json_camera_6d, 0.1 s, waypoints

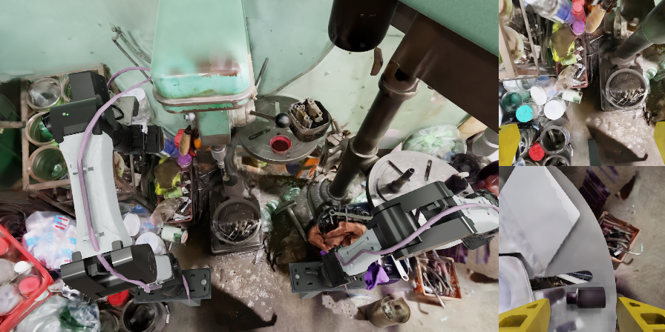R 600 178 786, 43 29 85, 40 78 -47, 46. L -279 -54 683, -2 7 100, 100 -6 2, 94. Camera 1245, 0 -52 -85
{"right": {"position": [0.600, 0.178, 0.786], "rotation": [0.807, -0.547, -0.224, 0.400, 0.785, -0.473], "gripper": 0.046}, "left": {"position": [-0.279, -0.054, 0.683], "rotation": [-0.066, -0.995, 0.071, 0.998, -0.065, 0.022], "gripper": 0.094}}

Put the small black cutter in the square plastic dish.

{"right": {"position": [0.605, 0.184, 0.800], "rotation": [0.799, -0.552, -0.239, 0.398, 0.783, -0.477], "gripper": 0.047}, "left": {"position": [-0.279, -0.054, 0.683], "rotation": [-0.066, -0.995, 0.071, 0.998, -0.065, 0.022], "gripper": 0.094}}
